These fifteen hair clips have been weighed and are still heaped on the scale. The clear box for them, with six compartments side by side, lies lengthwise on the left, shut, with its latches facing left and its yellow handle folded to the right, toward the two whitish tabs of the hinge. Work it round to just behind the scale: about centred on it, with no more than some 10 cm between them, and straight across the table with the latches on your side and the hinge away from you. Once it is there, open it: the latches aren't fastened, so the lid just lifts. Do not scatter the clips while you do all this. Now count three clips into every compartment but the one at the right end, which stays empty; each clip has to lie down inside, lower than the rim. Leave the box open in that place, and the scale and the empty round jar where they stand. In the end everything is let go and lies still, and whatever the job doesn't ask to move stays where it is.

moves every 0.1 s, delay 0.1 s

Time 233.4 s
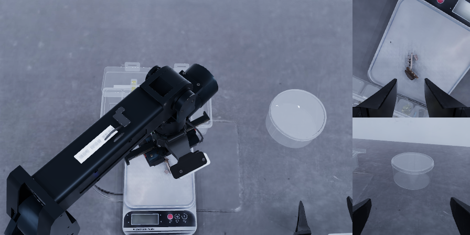C562 R577695307494525597600495507088 L503700333502600499412502453029

L500500493499507503500
L499500495499504502500
L497501498
L497501499
L497501499
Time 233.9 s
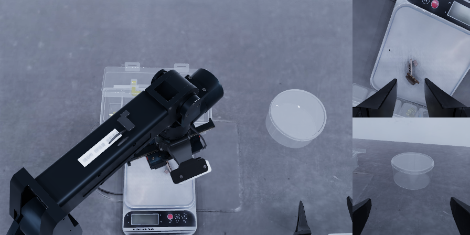C562 R577695307494525597600495507088 L504699332501600499409500458029

L497501499
L497501499
L497501499
L497501499
L497501499
L497501499
L497501499
L498500499
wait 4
L500509500
L500517500
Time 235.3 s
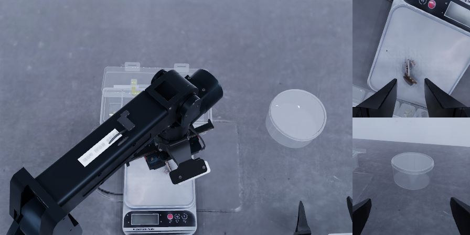C562 R577695307494525597600495507088 L503701331499600497409498458029

L501517502
L502508503
L502505503
L501505502
L501505502
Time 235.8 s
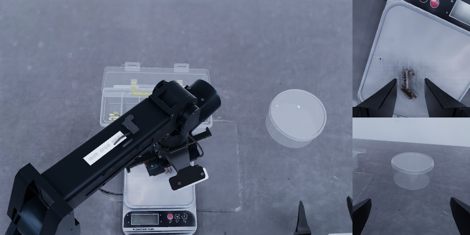C562 R577695307494525597600495507088 L503708331499600497409497458029

L501504502
L501504502
L501505502
L501503502
hold
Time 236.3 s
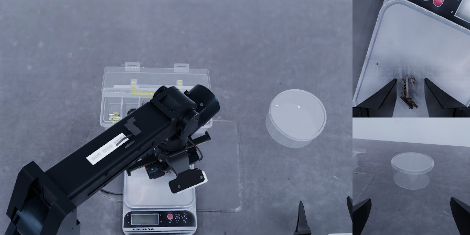C562 R577695307494525597600495507088 L503712331499600497409498458029

L501498501
L500497501
L500497501
L500497501
L500497501
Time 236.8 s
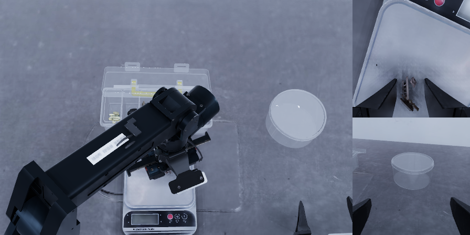C562 R577695307494525597600495507088 L503712331499600497409498458029

L501497502
L501497502
L501497501
L500497501
L500497501
L500497501
L500497501
L500497501501500500495
L501498501501500500495
L501498501501500499492
L501498500500500499492
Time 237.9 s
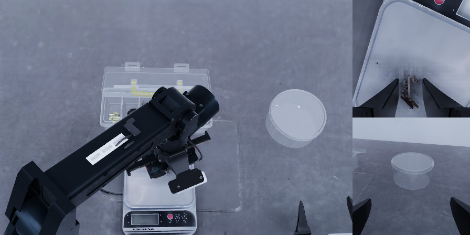C562 R577695307494525597600495507088 L503712331499600498409498458023

L501499500500500499492
L501499500500500500495
L501499500500500499495
L501490500500500500506
L501482500
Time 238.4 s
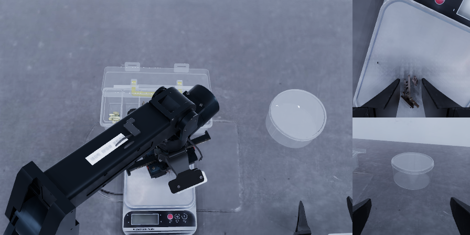C562 R577695307494525597600495507088 L503710331499600498409499458022

L500471499
L498468497
L498481496
L497496496
L499503498
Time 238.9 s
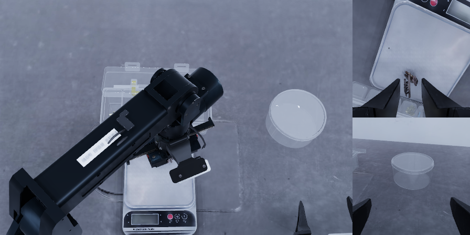C562 R577695307494525597600495507088 L503699332500600499409499458022

L500502499
hold
hold
hold
L501502499
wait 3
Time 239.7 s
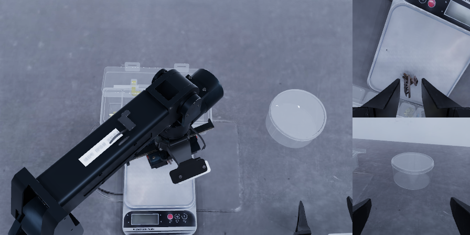C562 R577695307494525597600495507088 L503700332499600498409499458022

hold
L493500507502492498500
L486500514505485497500
L483497521507480495500
L483495524508479494500
L483497523508478495500
L485497521508479495500
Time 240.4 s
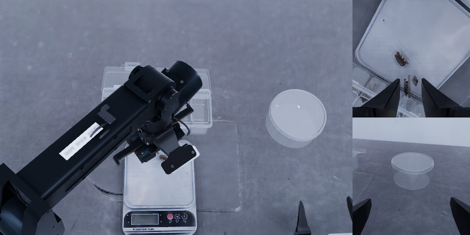C562 R577695307494525597600495507088 L495701339503600506424506435022

L484496522508479495500
L483495523508478495500
L483496522508478495500
L484496522508479494500
L484495522508479494500
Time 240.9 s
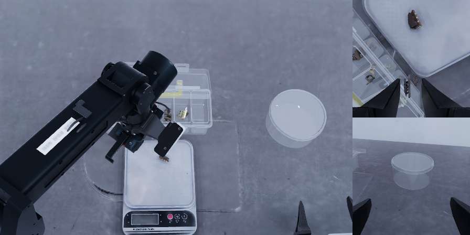C562 R577695307494525597600495507088 L485701347504599516450516415022

L484495523509478494500
L483495522509478495500
L483495523509478495500
L483495523508479495500
L482494523508479494500
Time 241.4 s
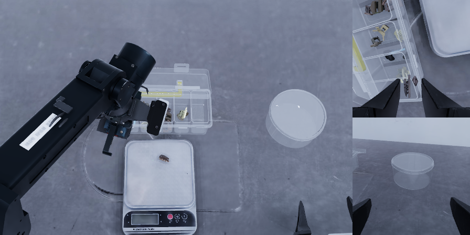C562 R577695307494525597600495507088 L476701356501596528481528406022

L485502522508481495500
L488508521507484496500
L495513516505491497500
L498516512503496498500
L500516509502498498500
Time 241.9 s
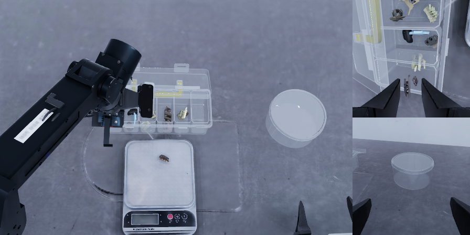C562 R577695307494525597600495507088 L471706362499594534500534406022

L501508508503499498500
L501506508503499498500
L502506507
L501507507
L501506506
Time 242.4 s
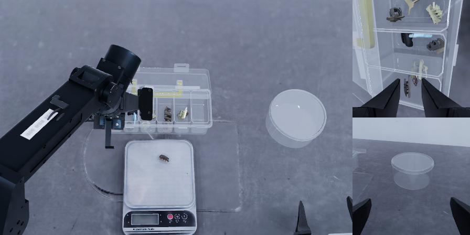C562 R577695307494525597600495507088 L471710364499593536501536407022

L500508505
L500511504
L500511503
L500509500
L499508500498500500506
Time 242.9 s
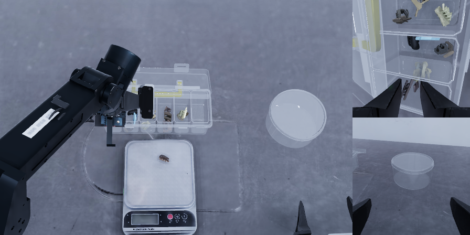C562 R577695307494525597600495507088 L471712366500593538502538407019

L499508499
L499508499
L499508499
L499508499
L499507499
L499508499
L499507498
L499507498
L499507498
L499507498
L499507498
L499503499500500500500
L499498499502500500500
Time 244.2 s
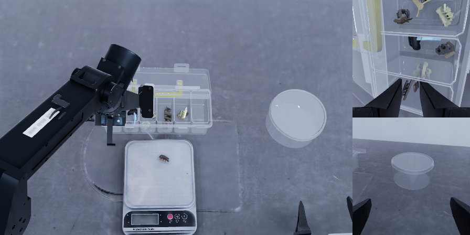C562 R577695307494525597600495507088 L472712366500593538502538407018

L499498502508500500500
L499498505513500501500
L500497505510499501500
L499498504505499501500
L499499502
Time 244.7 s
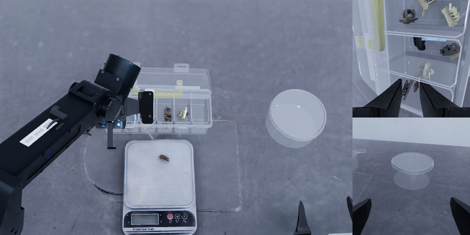C562 R577695307494525597600495507088 L472711367499588548502548412018

hold
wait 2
L499496495494500500500
L499493491487500500500
L500493488481500499500
L501495488479500498500
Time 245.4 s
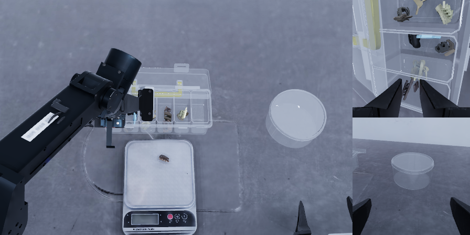C562 R577695307494525597600495507088 L471711365498594535501535406018

L501497487479500498500
L500498486480500499500
L501496489486500499500
L501498492490500499500
L502500496493500499500
